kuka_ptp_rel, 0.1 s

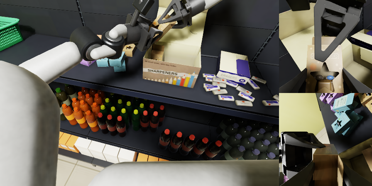R joints -82 28 -50 -58 75 68 -61, 569 -28 205, -3 88 -48, 58 -38 -72, 29. L joints -34 54 -32 -134 46 19 -5, 547 -2 194, 63 -77 -12, -76 -58 -29, 48. Torso joints 702. Base. Camera 67 58 386, 69 -1 -73, -1 -100 0

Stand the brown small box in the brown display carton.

R: PTP_REL {A1 0.16, A2 0.00, A3 -0.18, A4 0.00, A5 -0.10, A6 -0.01, A7 0.00}
R: GRIP(26.4)
L: PTP_REL {A1 0.01, A2 0.00, A3 0.01, A4 0.01, A5 -0.09, A6 -0.27, A7 -0.01}
L: GRIP(62.3)
